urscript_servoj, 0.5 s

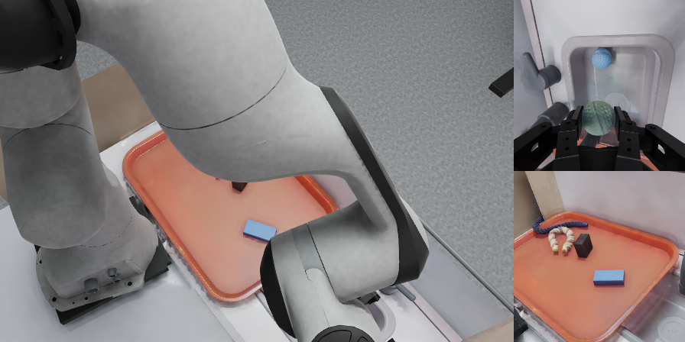R joints -9 9 -45 -149 52 142 -61, 274 -312 90, 31 23 -92, -94 -7 -34, 35. Camera 74 -398 845, 25 43 -87, 87 -49 0
servoj([-0.1637, 0.1510, -0.7894, -2.5973, 0.9117, 2.4784, -1.0683])
rq_move(151)

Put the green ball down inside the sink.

servoj([-0.1879, 0.2066, -0.7960, -2.5579, 0.8821, 2.4416, -1.0928])
rq_move(255)
